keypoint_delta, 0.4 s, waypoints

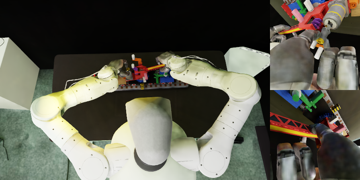R 133 1117 523, -17 98 2, 13 4 -99, 13, tips -28 -87 195, -26 -106 196, -15 -76 99, 4 -80 92, 22 -87 79. L -55 1090 494, 52 85 8, -34 12 93, 15, tips -31 92 191, -30 114 191, -12 79 97, 5 80 91, 24 86 80. Camera 1301, -1 95 32, 100 1 0

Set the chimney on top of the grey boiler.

R500500500501500491499500509t500500500i500500500m500500500r500500500 L500504500504500486494503514t500500500i500500500m500500500
